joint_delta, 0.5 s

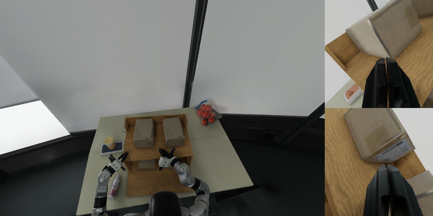R joints -49 -31 23 -40 -10 55 31, 342 10 271, 73 67 -8, 47 -41 78, 0. L joints -9 65 17 -5 -43 -5 -41, 335 210 266, 77 -64 4, -55 -68 -49, 0. Camera -56 6 1043, 70 -3 -71, -5 -100 -1

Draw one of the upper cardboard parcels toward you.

R360515601559461630518500 L350476395617545461464500
